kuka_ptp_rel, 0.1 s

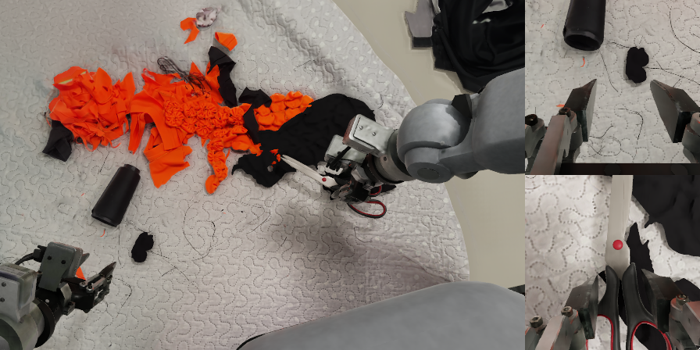R joints -102 -53 43 130 107 -19 5, 332 -154 54, 15 24 -96, 83 -55 -1, 39. L joints 164 -27 -117 -145 -76 41 3, 283 276 116, 47 -27 -84, -50 -87 0, 47. Camera 109 44 897, 31 -7 -95, -23 -97 0

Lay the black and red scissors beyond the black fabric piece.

R: PTP_REL {A1 -0.30, A2 -0.09, A3 0.06, A4 -0.12, A5 0.01, A6 0.09, A7 0.08}
R: GRIP(0.0)
L: GRIP(47.8)
